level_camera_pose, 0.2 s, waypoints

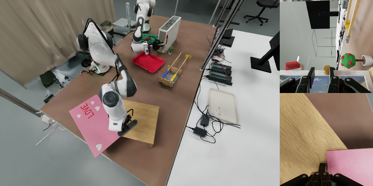R -120 728 258, 2 100 2, -77 3 -63, 0. L 242 704 1199, 98 -2 19, 2 100 1, 33. Camera 864, -2 81 59, 100 2 0
R470682314502600502423503437000 L560676550598498519502600501033

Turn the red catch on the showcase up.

R469682309500600501417500444000 L557668549597499523500600500008
